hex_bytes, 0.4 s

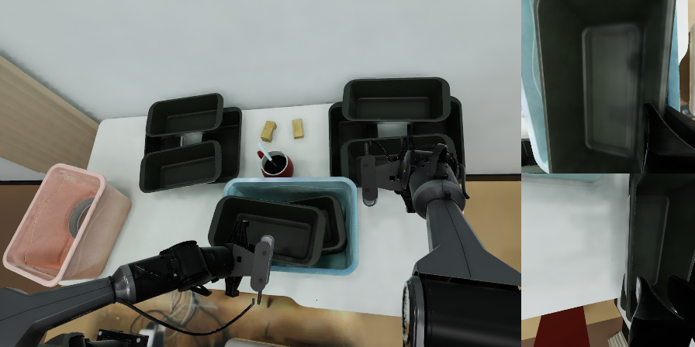R 127 697 250, 2 95 30, 4 -30 95, 23. L -190 681 95, 28 94 17, -21 24 -95, 7. Camera 880, -24 90 37, 97 26 0

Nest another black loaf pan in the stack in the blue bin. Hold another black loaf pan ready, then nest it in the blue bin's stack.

8057F7805800800800C6A7C083990F7B37FE7EEFFF
